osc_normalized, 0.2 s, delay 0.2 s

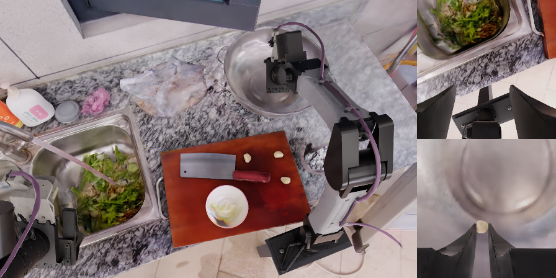R 452 -378 98, 56 -10 -82, -25 -97 -5, 13. L 188 227 272, 53 -23 -82, -41 -91 -1, 64. Camera 46 -25 859, 37 -13 -92, -34 -94 0

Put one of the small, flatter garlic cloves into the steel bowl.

[0.050, -0.012, -0.136, 0.010, 0.008, -0.002, 1.00, 0.000, 0.000, 0.000, 0.000, 0.000, 0.000, -0.48]
